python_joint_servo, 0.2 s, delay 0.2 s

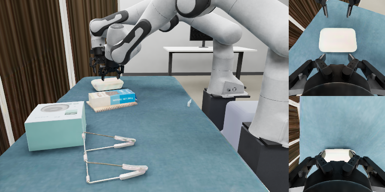R joints -6 62 -25 -53 32 99 -10, 714 -454 89, -11 22 -97, -90 -43 0, 85. L joints -31 54 -10 -77 -12 154 -6, 637 -288 82, 19 -43 -88, -90 -43 1, 81. Camera 467 909 360, -2 -95 -31, -100 2 0
right.servo_j([-0.112, 1.082, -0.432, -0.928, 0.552, 1.735, -0.178])
right.gripper.move(0.085)
left.servo_j([-0.547, 0.937, -0.179, -1.341, -0.213, 2.689, -0.104])
left.gripper.move(0.081)

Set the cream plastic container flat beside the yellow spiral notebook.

right.servo_j([-0.110, 1.100, -0.433, -0.940, 0.562, 1.763, -0.188])
left.servo_j([-0.547, 0.974, -0.182, -1.325, -0.207, 2.709, -0.102])
